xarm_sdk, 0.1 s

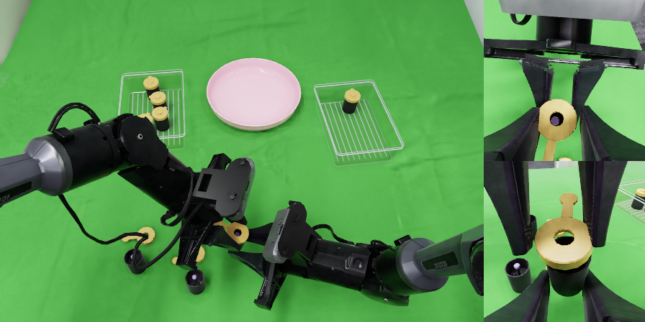R 274 -4 90, 30 88 -36, 95 -30 6, 27. L 269 -3 142, -5 -58 -81, -98 20 -8, 32. Camera 9 -25 688, 57 4 -82, 6 -100 0
right.set_servo_cartesian([274.4, -3.7, 89.6, 170.7, -68.5, 81.4])
right.set_gripper_position(227)
left.set_servo_cartesian([269.2, -2.6, 141.9, -174.1, -35.3, -104.8])
left.set_gripper_position(270)

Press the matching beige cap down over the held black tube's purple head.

right.set_servo_cartesian([274.3, -3.8, 89.5, 170.7, -68.5, 81.3])
right.set_gripper_position(111)
left.set_servo_cartesian([271.9, -2.0, 131.6, -173.8, -35.2, -104.8])
left.set_gripper_position(151)
